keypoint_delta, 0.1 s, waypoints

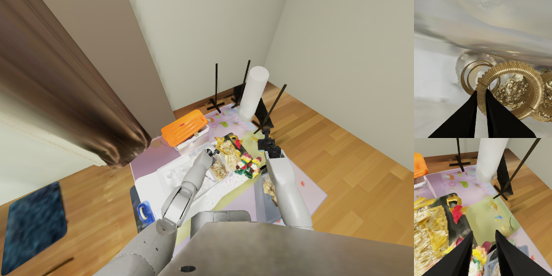R 363 718 443, 11 61 78, 98 -18 0, 35. L -6 990 396, 12 99 12, 69 0 -72, 13. Base. Camera 1035, -4 83 55, 100 4 0

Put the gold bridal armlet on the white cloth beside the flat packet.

R500500500504499500496501500 L510470502491501509508501491 B500500500
